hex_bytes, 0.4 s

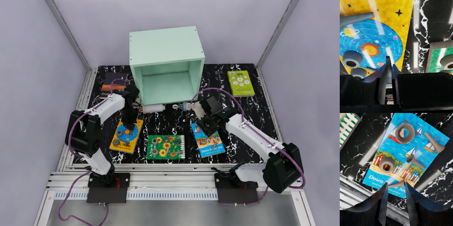R 163 837 386, -21 93 30, 73 -6 68, 27. L -225 887 428, 3 100 3, 99 -2 -14, 9. Camera 957, -2 86 51, 100 2 0

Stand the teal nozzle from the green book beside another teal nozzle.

88860883988B71B5CFB1D8508D877F6BF963988F8A
